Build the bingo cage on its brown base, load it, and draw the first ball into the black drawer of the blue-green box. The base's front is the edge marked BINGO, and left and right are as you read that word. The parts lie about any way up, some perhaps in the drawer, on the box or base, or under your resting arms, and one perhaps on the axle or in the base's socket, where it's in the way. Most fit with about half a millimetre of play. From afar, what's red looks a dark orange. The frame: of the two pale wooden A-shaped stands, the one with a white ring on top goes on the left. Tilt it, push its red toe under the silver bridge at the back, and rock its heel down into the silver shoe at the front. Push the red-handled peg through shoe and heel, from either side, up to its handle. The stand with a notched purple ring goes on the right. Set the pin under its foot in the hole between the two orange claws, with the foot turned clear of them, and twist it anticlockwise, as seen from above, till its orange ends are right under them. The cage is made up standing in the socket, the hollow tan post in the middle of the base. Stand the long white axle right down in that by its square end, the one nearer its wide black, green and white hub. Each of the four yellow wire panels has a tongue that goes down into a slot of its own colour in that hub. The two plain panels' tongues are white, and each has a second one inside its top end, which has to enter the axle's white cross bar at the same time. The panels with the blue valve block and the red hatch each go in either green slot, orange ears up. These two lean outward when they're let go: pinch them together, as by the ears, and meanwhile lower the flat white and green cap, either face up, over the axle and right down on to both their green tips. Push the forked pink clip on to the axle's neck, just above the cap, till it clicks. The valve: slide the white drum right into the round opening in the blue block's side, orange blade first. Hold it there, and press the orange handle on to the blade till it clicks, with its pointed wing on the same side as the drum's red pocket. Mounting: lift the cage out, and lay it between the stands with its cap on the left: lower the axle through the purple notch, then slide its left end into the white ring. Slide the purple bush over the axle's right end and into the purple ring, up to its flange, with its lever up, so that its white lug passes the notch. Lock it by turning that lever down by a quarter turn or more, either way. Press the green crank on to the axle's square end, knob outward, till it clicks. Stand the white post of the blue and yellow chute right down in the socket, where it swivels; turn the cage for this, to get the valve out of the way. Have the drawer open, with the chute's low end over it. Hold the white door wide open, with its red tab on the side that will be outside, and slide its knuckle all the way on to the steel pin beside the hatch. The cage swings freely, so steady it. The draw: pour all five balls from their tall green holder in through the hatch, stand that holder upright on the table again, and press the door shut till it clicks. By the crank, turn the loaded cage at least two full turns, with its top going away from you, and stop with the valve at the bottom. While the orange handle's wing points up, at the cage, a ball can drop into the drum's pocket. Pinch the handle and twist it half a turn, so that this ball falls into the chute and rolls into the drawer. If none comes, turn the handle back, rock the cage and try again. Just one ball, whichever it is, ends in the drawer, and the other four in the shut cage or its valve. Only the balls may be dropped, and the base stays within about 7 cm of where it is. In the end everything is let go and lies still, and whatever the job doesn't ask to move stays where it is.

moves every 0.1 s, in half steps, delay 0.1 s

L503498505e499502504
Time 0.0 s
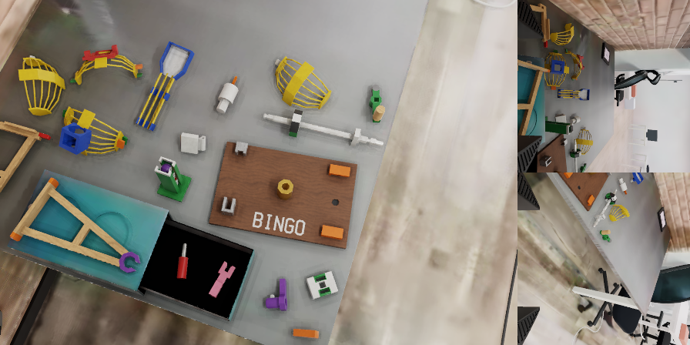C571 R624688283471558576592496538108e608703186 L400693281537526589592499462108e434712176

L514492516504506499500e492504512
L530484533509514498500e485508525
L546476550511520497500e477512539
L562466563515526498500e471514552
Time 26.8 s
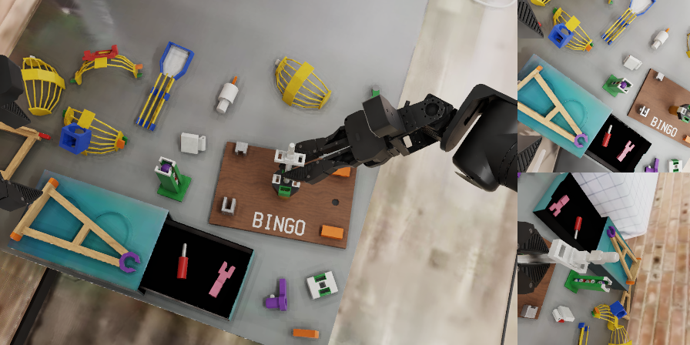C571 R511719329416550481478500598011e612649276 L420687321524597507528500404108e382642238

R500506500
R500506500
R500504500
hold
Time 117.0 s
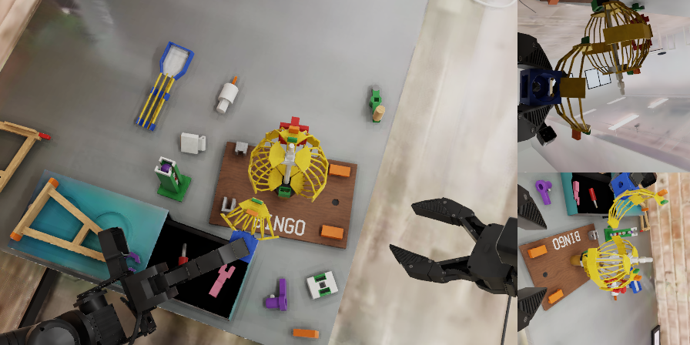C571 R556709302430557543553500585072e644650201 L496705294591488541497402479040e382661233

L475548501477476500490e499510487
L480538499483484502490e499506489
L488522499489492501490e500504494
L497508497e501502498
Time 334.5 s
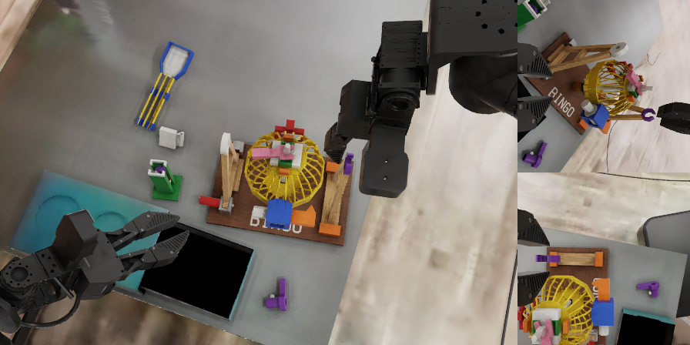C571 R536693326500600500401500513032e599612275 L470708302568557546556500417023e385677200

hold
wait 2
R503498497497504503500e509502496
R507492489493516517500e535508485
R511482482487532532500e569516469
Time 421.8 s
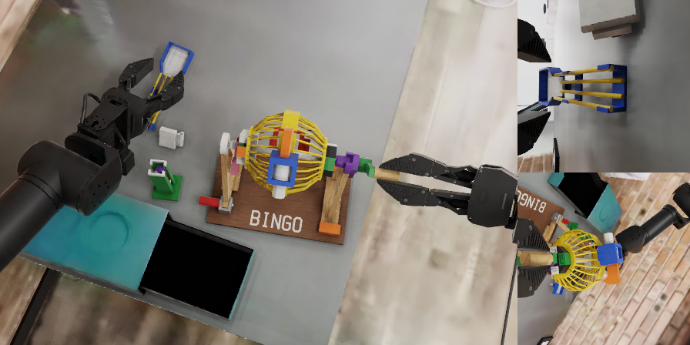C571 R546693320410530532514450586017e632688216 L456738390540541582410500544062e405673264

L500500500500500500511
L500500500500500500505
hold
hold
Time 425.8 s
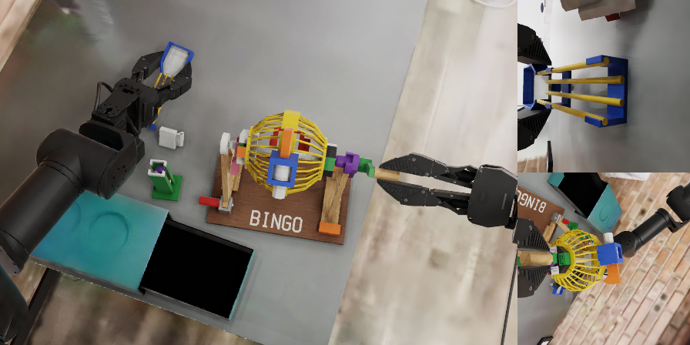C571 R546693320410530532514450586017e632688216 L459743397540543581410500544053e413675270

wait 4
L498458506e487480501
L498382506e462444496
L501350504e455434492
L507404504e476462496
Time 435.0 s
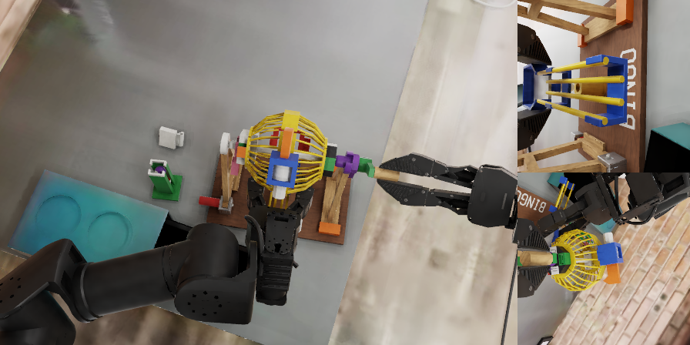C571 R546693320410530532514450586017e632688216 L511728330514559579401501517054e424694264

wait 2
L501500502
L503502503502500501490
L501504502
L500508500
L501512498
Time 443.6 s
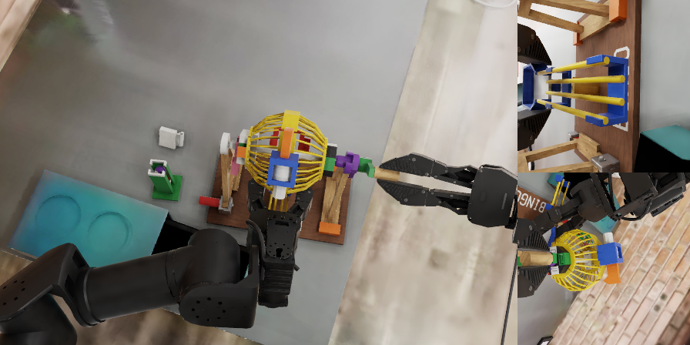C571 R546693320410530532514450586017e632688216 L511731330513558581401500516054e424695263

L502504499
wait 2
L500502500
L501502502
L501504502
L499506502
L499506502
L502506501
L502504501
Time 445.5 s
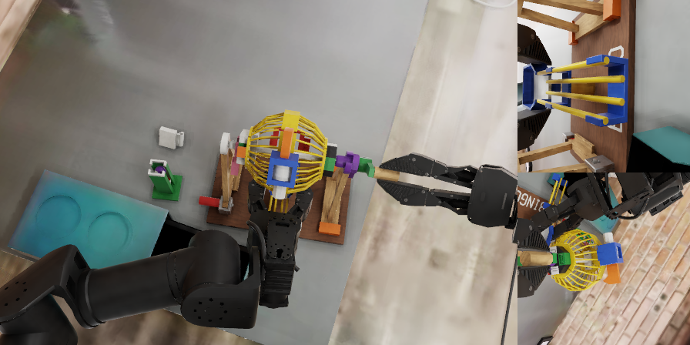C571 R546693320410530532514450586017e632688216 L512733330513558580401500516054e424696263

L500506500
L500506500
L500506500
L500506500
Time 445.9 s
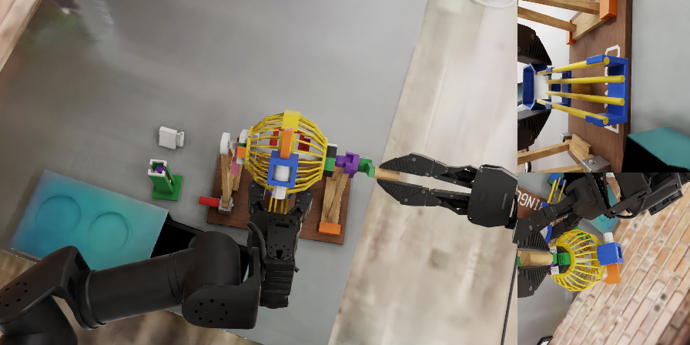C571 R546693320410530532514450586017e632688216 L512734330513558580401500516054e424696262

L500508500
L500504500
hold
hold
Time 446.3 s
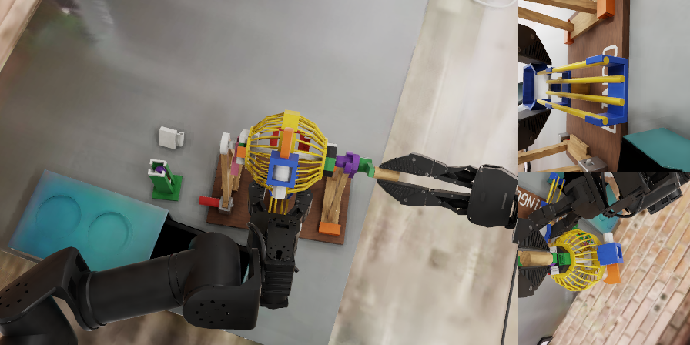C571 R546693320410530532514450586017e632688216 L512735330513558580401500516054e424697262

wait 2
L500502500498516499490
L500502500498530499490
L500500500500534500490
L500500500500532500490
L500500500500532500490
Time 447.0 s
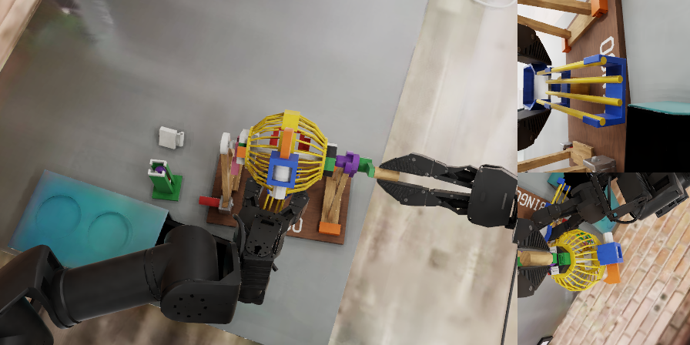C571 R546693320410530532514450586017e632688216 L512735331529558576406501535054e416691261

L500500500500532500490
L500500500500518500490
L498500499
L500502500
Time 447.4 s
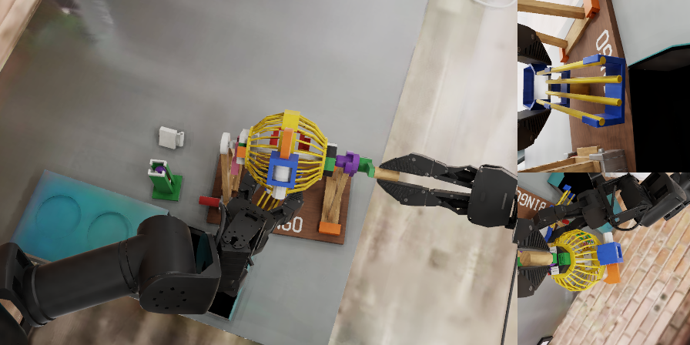C571 R546693320410530532514450586017e632688216 L512735331542558570414501551054e410686261

hold
L500500500499500502523
L500500500499500502523
L500500500500500500520
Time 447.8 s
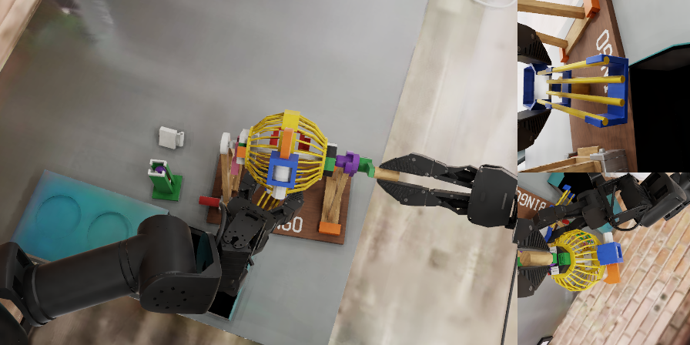C571 R546693320410530532514450586017e632688216 L512735331542558570414501551060e410686261

L499502498500500500509
L494496490
L490492483
L487488478
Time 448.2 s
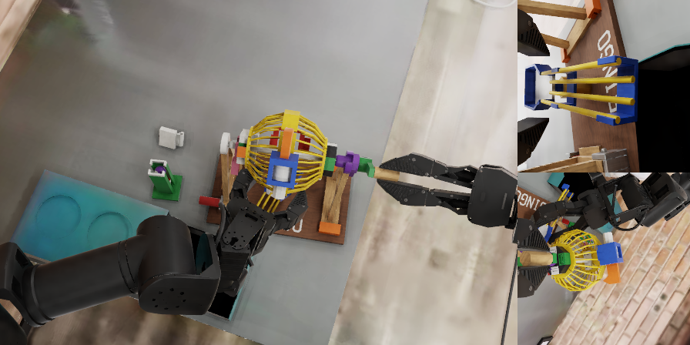C571 R546693320410530532514450586017e632688216 L512734330542558570414501551075e409686261

L487484478
L488486482
L488486482
L487486480
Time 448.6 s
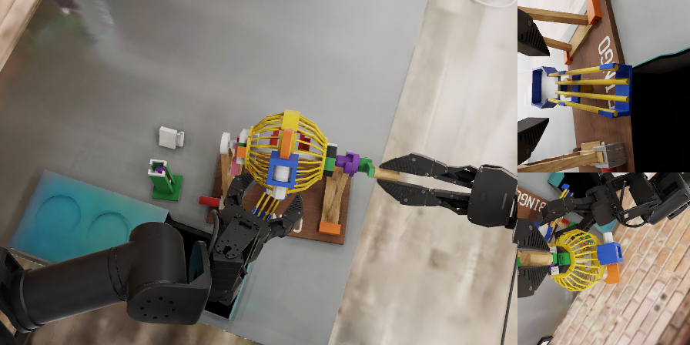C571 R546693320410530532514450586017e632688216 L509731326542558570414501551075e407685259

L491488481
L495494488
L497500495
L496502499
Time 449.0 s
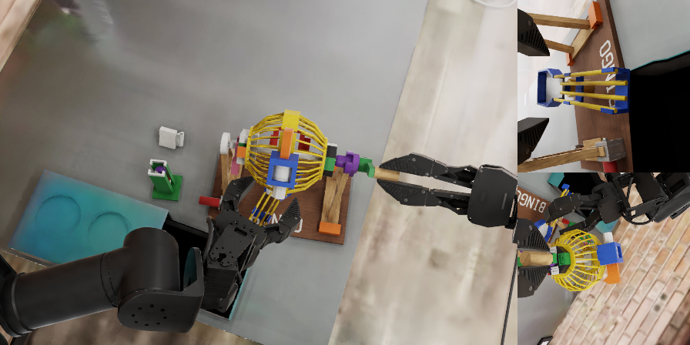C571 R546693320410530532514450586017e632688216 L508729324542558570414501551075e405684258

L497502497
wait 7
L488482482e486490492
L465452445e457472474
L464442436e453468468
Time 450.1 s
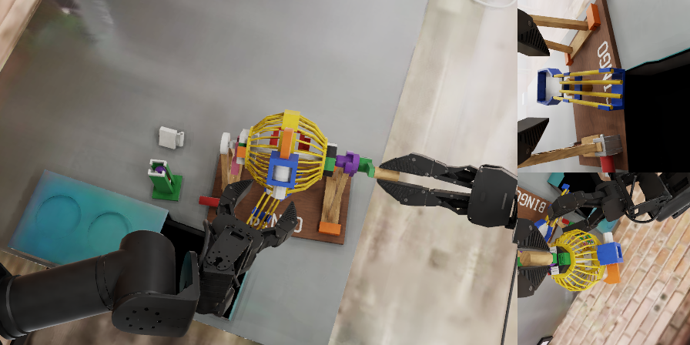C571 R546693320410530532514450586017e632688216 L505727320541559570414501550075e403683256

L485464465e476482483
L500488492
hold
hold
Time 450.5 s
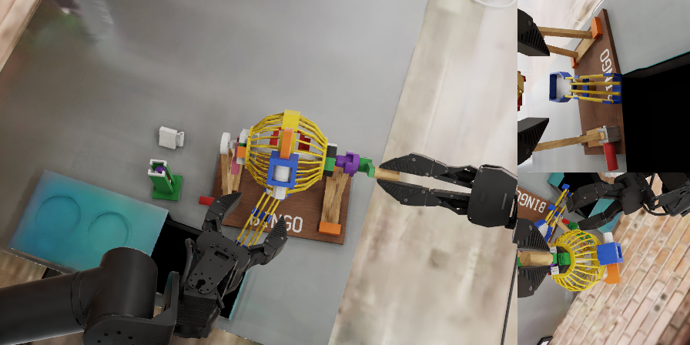C571 R546693320410530532514450586017e632688216 L502721314542558570414501551075e398679253

hold
L495502503499500502500e499496502
L486510506496502507500e498488508
L471522509491502516500e498476514
L453528514488502522500e497462520
L436526520484502527500e494450521
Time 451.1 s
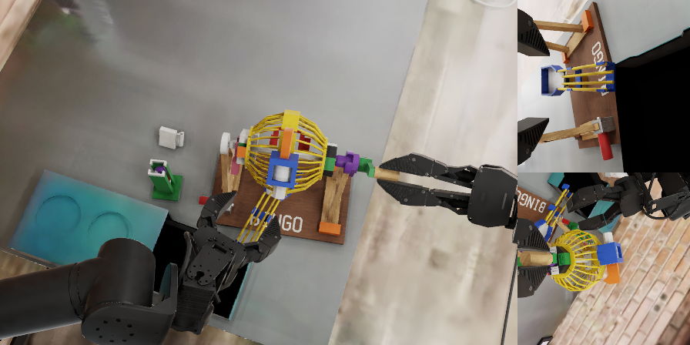C571 R546693320410530532514450586017e632688216 L498724315538565566415497552075e397675255

L419520523483502531500e492442521
L406506524481500530500e491434518
L397492520478496529500e490426514
L396474517479494525500e491422510
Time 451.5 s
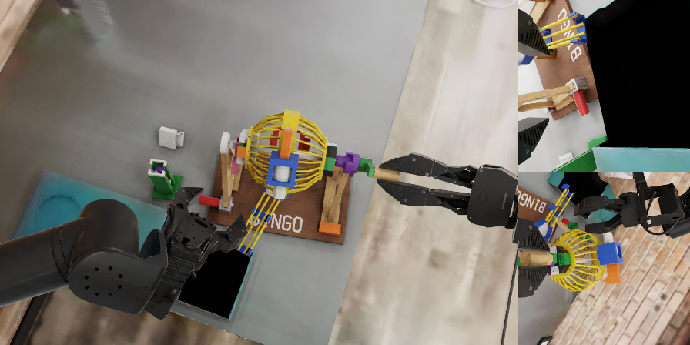C571 R546693320410530532514450586017e632688216 L481728317524581554417487555075e396663259

L395456513480494521500e489420501
L401442506477494516500e489420495
L411428500478492511500e492424492
L423418493482492505500e490428483
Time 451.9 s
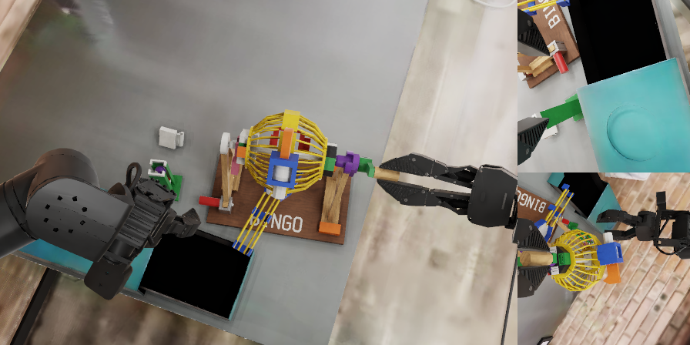C571 R546693320410530532514450586017e632688216 L461720316510592539417486554075e394648259

L437412489485494500500e491436479
L450414486486494496500e492444477
L462420488489494495500e493452479
L472434490493496494500e495462482
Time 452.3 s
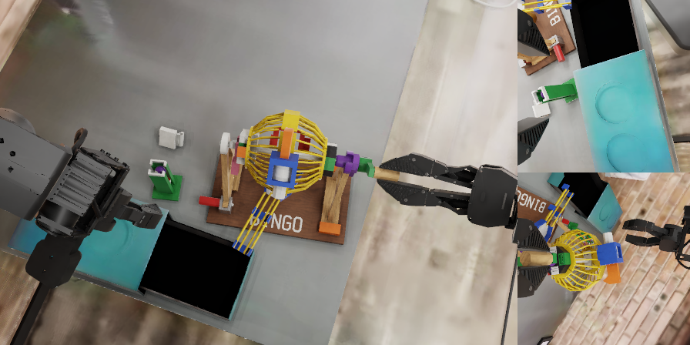C571 R546693320410530532514450586017e632688216 L450703312510596527415494553075e392636255

L479450492495498495500e496474484
L489470493e497486489
L494488498e499494496
hold
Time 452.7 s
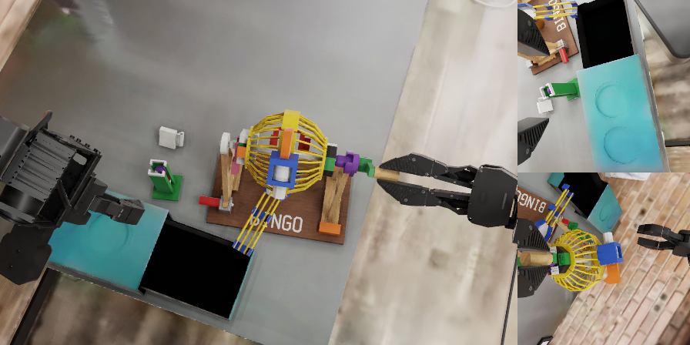C571 R546693320410530532514450586017e632688216 L447694311512596525414498552075e391631253

hold
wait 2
L501502504e501500502
L503510518498496499500e509500513
L507520535496494499500e518498526
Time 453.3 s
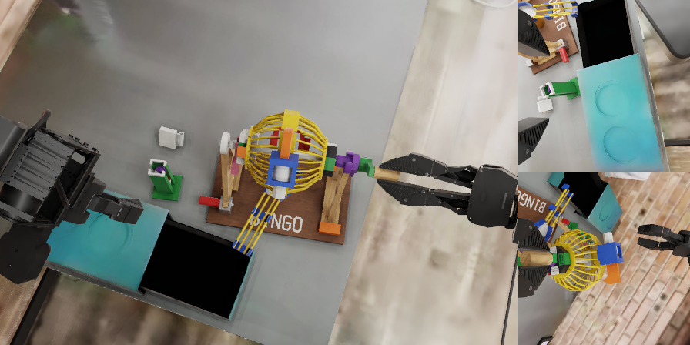C571 R546693320410530532514450586017e632688216 L447694312512596525414498551075e392630254

L509530552495492496500e529498539
L509542565492490498500e539500548
L509552573492488498500e549504557
L512560578492486498500e558510561
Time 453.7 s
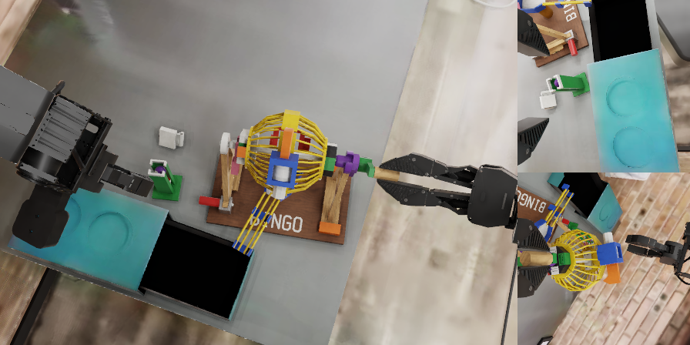C571 R546693320410530532514450586017e632688216 L448701323513597522411501546075e399630262

L511566582492486500500e566516564
L511572582492486500500e574520564
L512576576494486500500e577526559
L512576570495488503500e579532553
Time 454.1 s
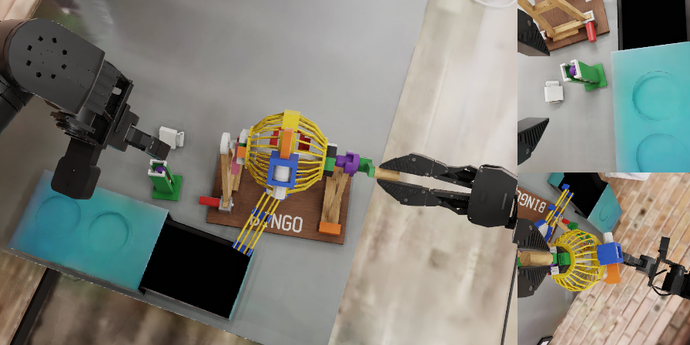C571 R546693320410530532514450586017e632688216 L451714340511598518408504538075e412633274

L512574561495490503500e580534547
L513568551498492501500e577536538
L509562542498492501500e569536529
L510554532498494501500e564532524
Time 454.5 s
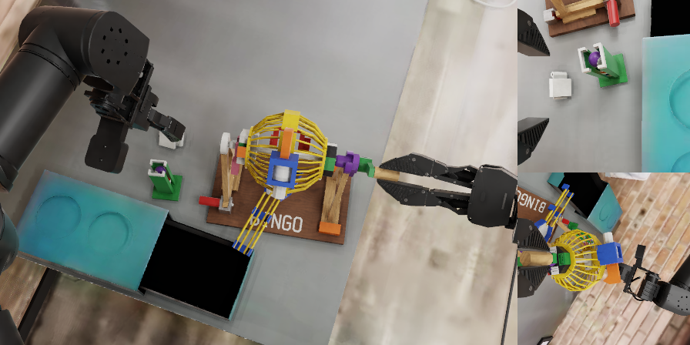C571 R546693320410530532514450586017e632688216 L454728353509598517405503532075e428639283

L510544524e553528517
L506532516e537522510
L506518508500498500500e521514506
L505506504e510506503
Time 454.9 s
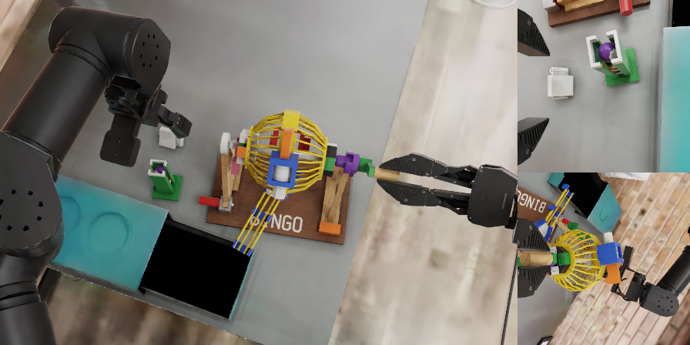C571 R546693320410530532514450586017e632688216 L455735357508598516405502530075e437644286

L503502503
hold
L504502501
hold
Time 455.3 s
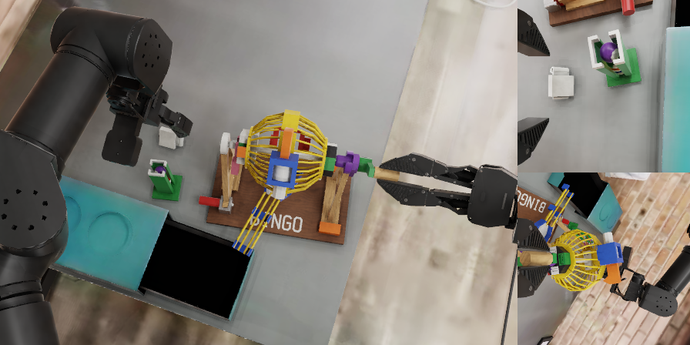C571 R546693320410530532514450586017e632688216 L455736357508598516405502530075e439645286

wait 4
L502506501498500499479
L501512502496502499479
L498516501496502501484
L494516500495502503494
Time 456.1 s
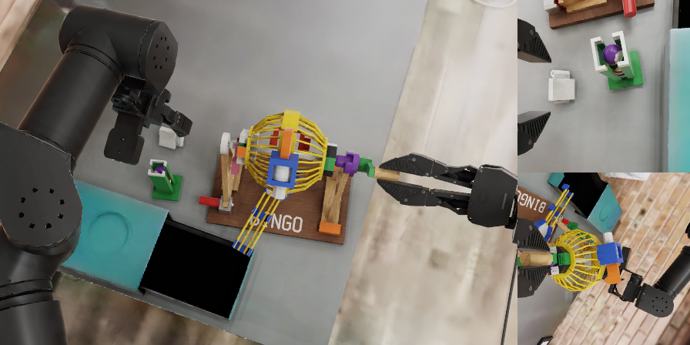C571 R547693320410530532514450586017e632688216 L456738358509599515405504531058e442646287

L496514501
L496512501
L494512500
L496512501
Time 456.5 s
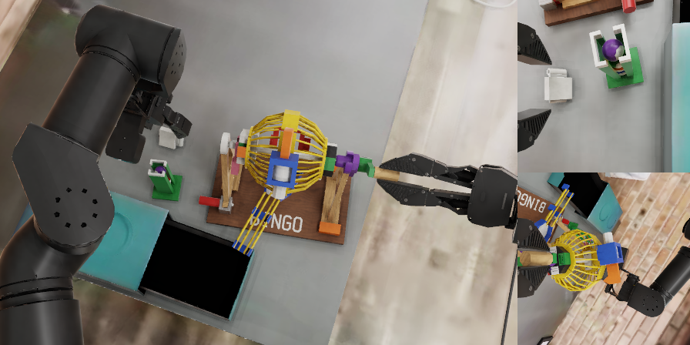C571 R547693320410530532514450586017e632688216 L456740358508599513405504532055e448648288

L500510500
L500510500
L498508501
L498506501e516506500
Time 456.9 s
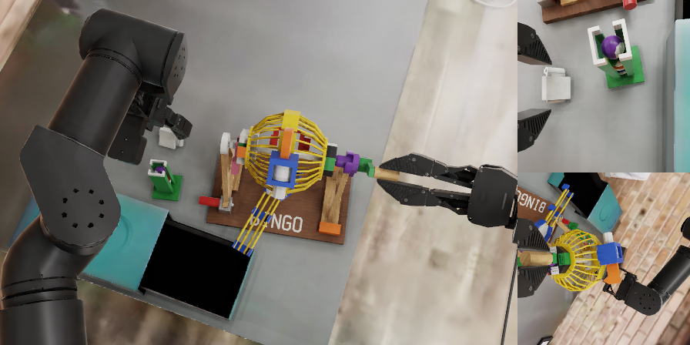C571 R547693320410530532514450586017e632688216 L456742358508599513405504531055e449649288

L498506501e515504500
L498506499
L496506501
L498506501e515508500
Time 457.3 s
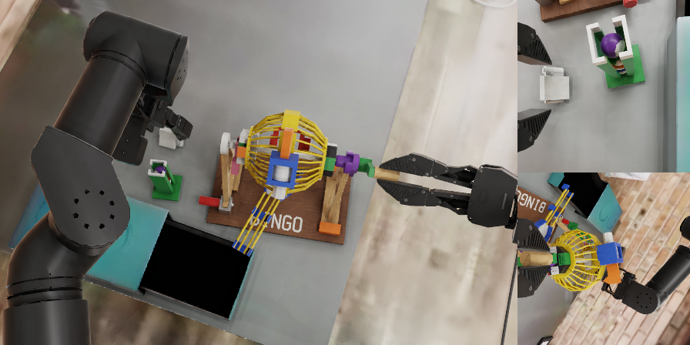C571 R547693320410530532514450586017e632688216 L456743359508599513405504531055e450650288

L498508499
L501508498e516510500
L500508500e519510499
L502508501e523512500
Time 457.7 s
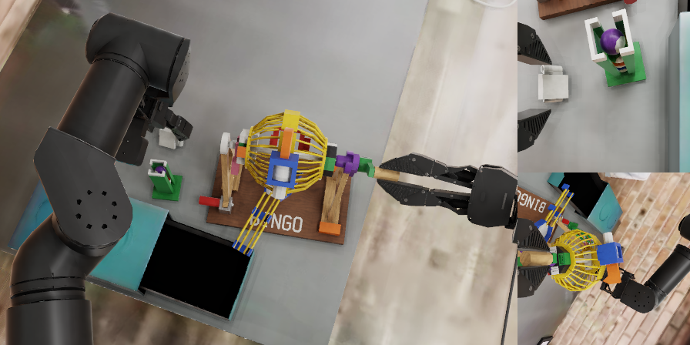C571 R547693320410530532514450586017e632688216 L456745359508599513405503532055e451651288

L502508501e523510500
L502504499e516506500
hold
Le511502499
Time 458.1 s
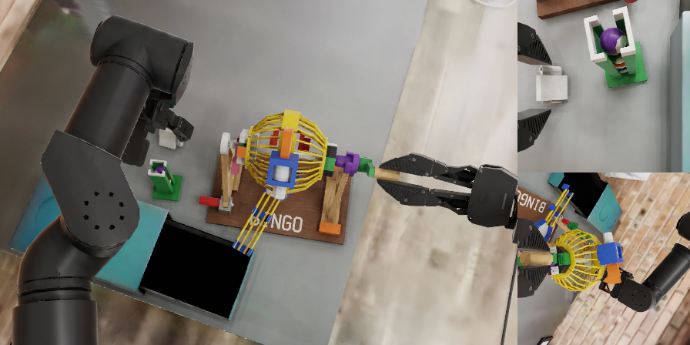C571 R547693320410530532514450586017e632688216 L457746359508599513405504532055e453653288

Le511502499
Le511502499
L499502498498500499460e511504499
L499502498498500499460e511504499
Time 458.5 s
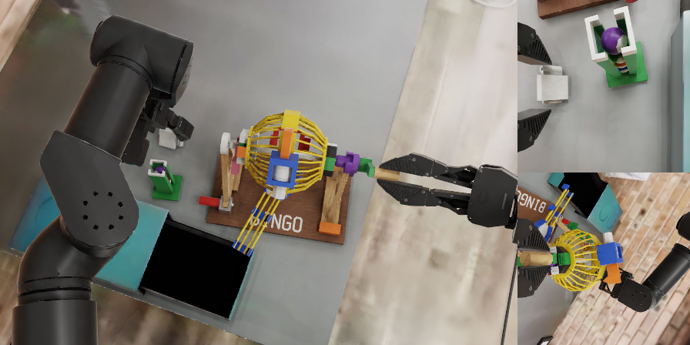C571 R547693320410530532514450586017e632688216 L456746359508599513405504532051e453653288

L499502498499500502460
L497502497500500500469
L499502498498500499469
L499502498498500499469e508504500
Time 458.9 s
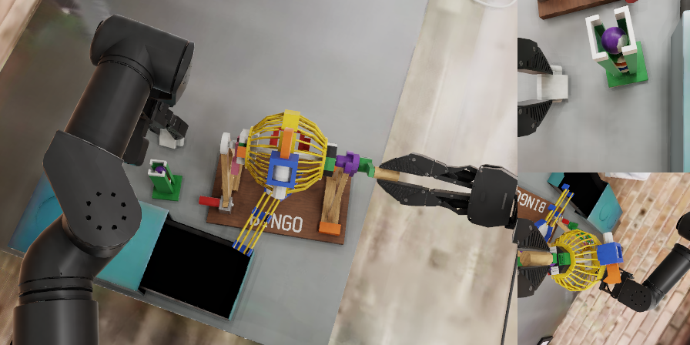C571 R547693320410530532514450586017e632688216 L456746359509599513405504532032e453653288

Le498500499
L494502498
L494502498
L497502497
